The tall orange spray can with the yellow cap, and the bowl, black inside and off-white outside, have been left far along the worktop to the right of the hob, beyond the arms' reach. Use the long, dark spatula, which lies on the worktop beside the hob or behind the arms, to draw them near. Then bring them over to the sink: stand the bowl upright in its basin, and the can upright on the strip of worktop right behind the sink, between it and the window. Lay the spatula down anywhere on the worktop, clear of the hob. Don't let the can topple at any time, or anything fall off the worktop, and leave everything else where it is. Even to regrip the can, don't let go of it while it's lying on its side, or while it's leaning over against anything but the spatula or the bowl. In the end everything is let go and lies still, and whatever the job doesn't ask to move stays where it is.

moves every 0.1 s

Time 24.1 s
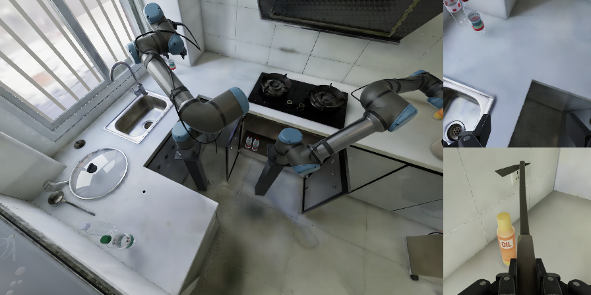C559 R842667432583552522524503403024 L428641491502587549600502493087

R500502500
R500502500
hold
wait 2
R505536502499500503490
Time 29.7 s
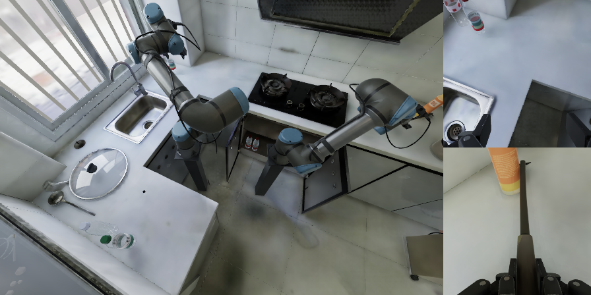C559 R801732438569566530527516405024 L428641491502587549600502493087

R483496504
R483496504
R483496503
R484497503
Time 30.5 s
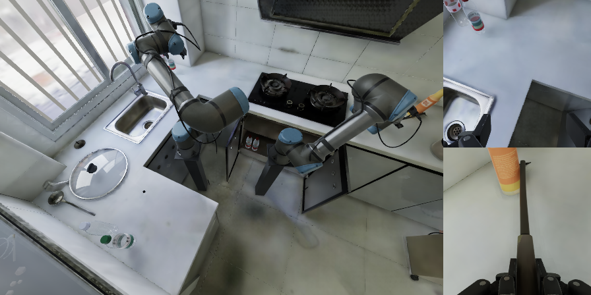C559 R789731440569566530527516405024 L428641491502587549600502493087

R500506497497500495490
R507509494495500494490
R506511494494500494490
R506511495495501494490
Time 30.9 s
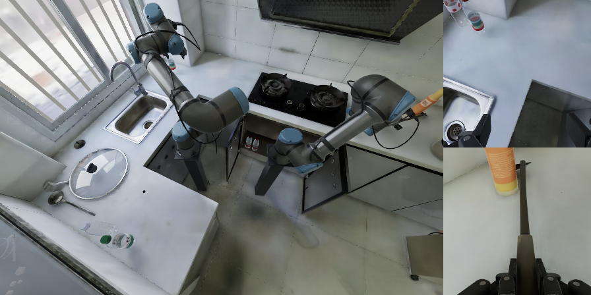C559 R791735437573562527527509404024 L428641491502587549600502493087

R506512495495501493490
R506512495495501494490
R507511495494500494490
R505506497497500496521
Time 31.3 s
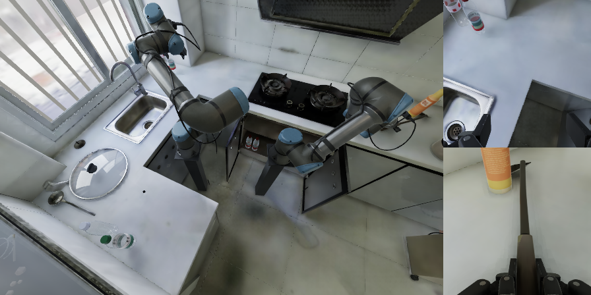C559 R793739435578559522527501404024 L428641491502587549600502493087

R502502499499500498521
R500499501500500499521
R499500501500500500512
hold
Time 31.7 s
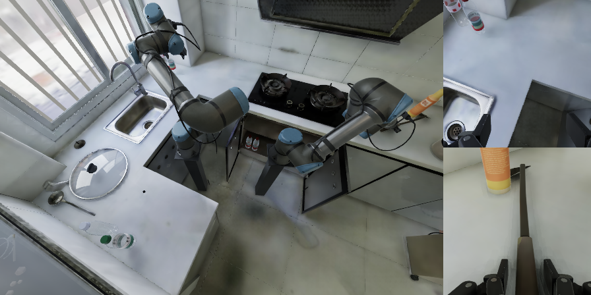C559 R793739435579558522527500404045 L428641491502587549600502493087

hold
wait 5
R502487501500500500522
R503475502500500499522
R512466510501499497528
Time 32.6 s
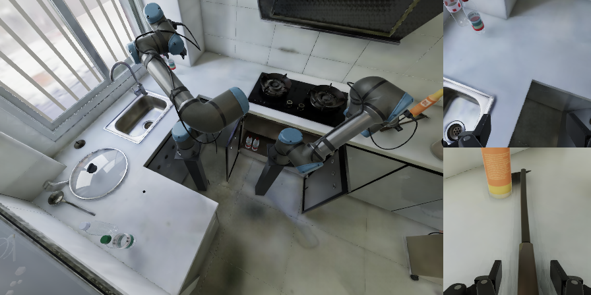C559 R794735436579557522527500404063 L428641491502587549600502493087

R521467518501499495514
R529468525502499494512
R531470527501499494500
R532471528502499493509
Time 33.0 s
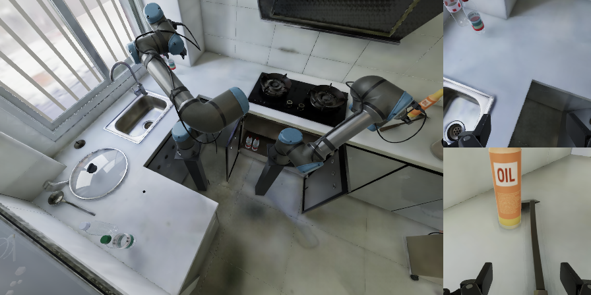C559 R804723444583551524528500404079 L428641491502587549600502493087

R532471528502499493500
R532471528502499493508
R532470527501498494505
R520482517501499496500
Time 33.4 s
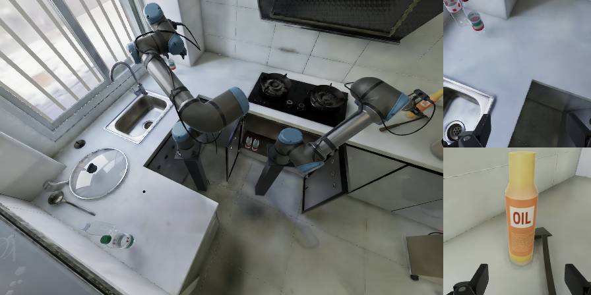C559 R815711454586543527530500405087 L428641491502587549600502493087

R509494507
R500503500
R500503500
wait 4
R505503501
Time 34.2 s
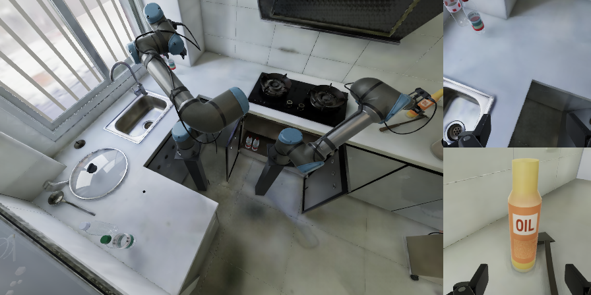C559 R816711455586542527530500405087 L428641491502587549600502493087

R517506505
R532510511
R544516514
R548520515
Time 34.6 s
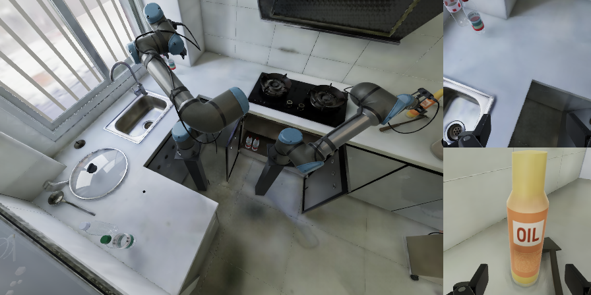C559 R827715459586542527530500405087 L428641491502587549600502493087

R547522513
R541520510
R532517506
R520511503
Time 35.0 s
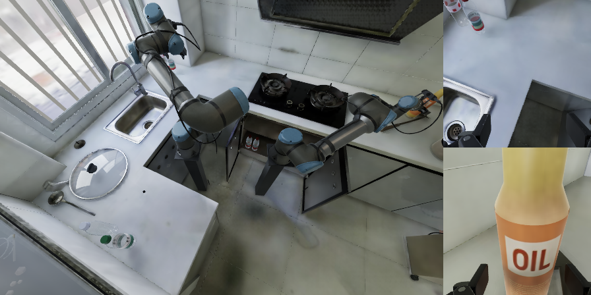C559 R841722463586542527530500405087 L428641491502587549600502493087

R509506500
R502502499
hold
hold
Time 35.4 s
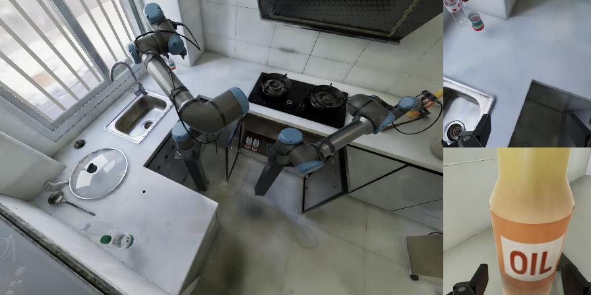C559 R842723463586543527530500405087 L428641491502587549600502493087

hold
hold
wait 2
R500499500500500500460
R500499500500500500460
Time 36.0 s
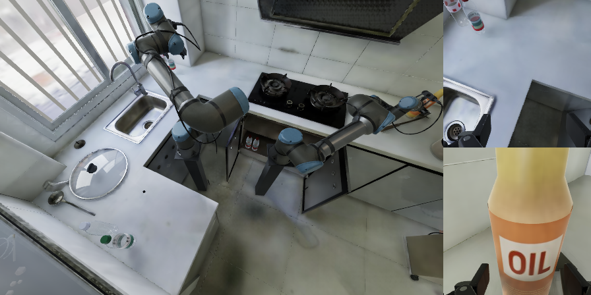C559 R842723463586543527530500405077 L428641491502587549600502493087

R500499500500500500460
R500499500500500500460
R500499500500500500460
R500499500500500500460
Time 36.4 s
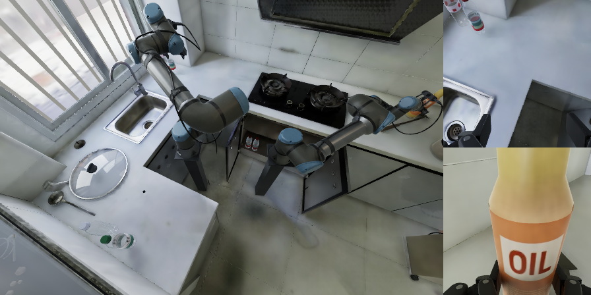C559 R842723463586543527530500405057 L428641491502587549600502493087

R500499500500500500460
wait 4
R500484500
R500469500
R496458499
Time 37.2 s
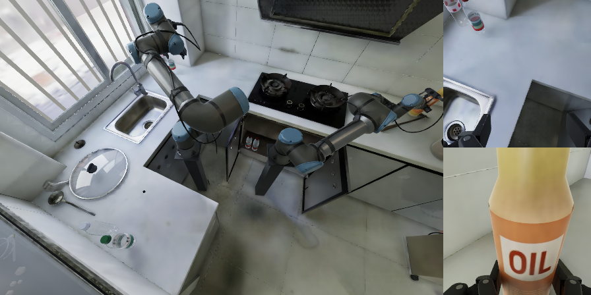C559 R842716463586543527530500405057 L428641491502587549600502493087

R491460497
R476461493
R465462490
R454461487
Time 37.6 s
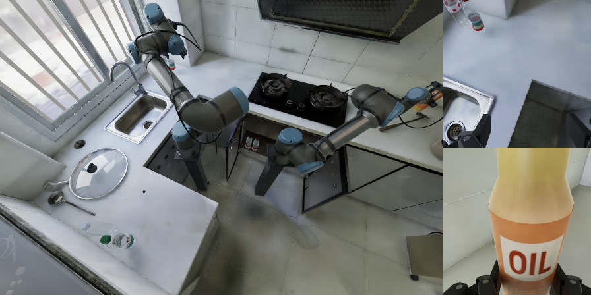C559 R833703460586543527530500405057 L428641491502587549600502493087

R453461486
R451462486
R452462486
R451463486
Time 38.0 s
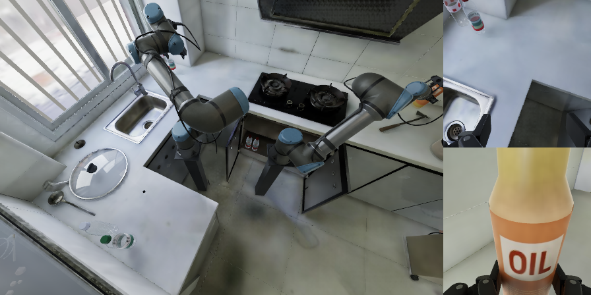C559 R816689455586543527530500405057 L428641491502587549600502493087

R451462485
R451462486
R452462485
R469476491
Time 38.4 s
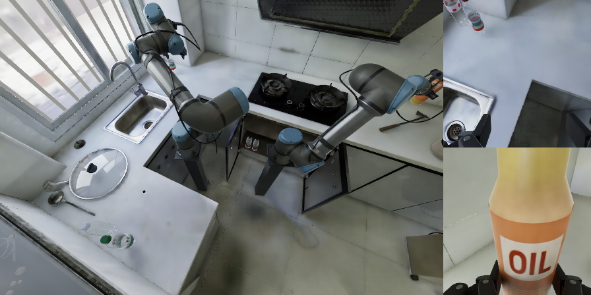C559 R799676449586543527530500405057 L428641491502587549600502493087

R487489496
R500501502
R501502502
R501502501
R501502501
R500503501
R500503501
R500503501
R501503501
R501503501
